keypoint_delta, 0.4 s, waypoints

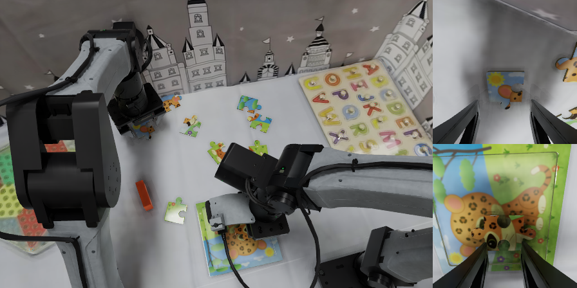R 71 659 158, -16 99 -3, -20 0 98, 38. L -165 656 369, 0 100 -2, 85 1 53, 56. Camera 684, 0 90 44, 100 0 0

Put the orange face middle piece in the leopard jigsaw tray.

R498495498491499511495499486 L500500500
